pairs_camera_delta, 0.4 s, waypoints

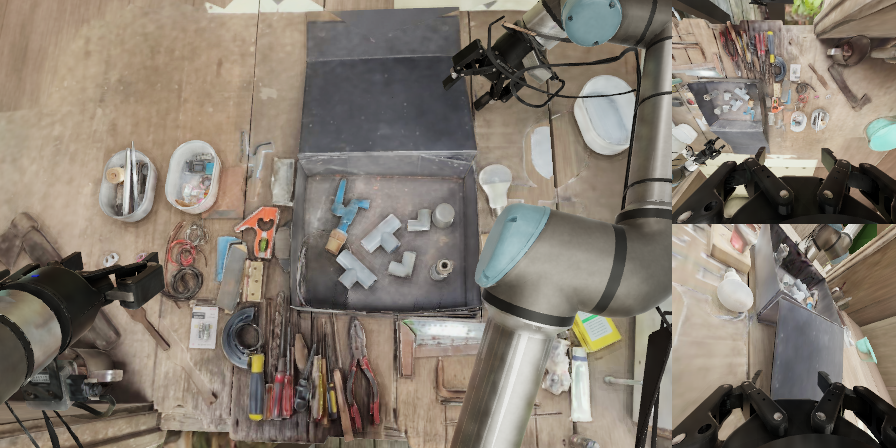R 240 -246 1038, -62 49 62, -78 -31 -54, 87. L -254 42 624, 8 -27 96, -100 0 8, 87. Camera 1029, -9 -25 -97

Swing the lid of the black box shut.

R: position x=-21 y=+0 z=+18 rotation rx=-2.0 ry=-4.9 rz=+4.7 grip=+1 | L: grip=+1
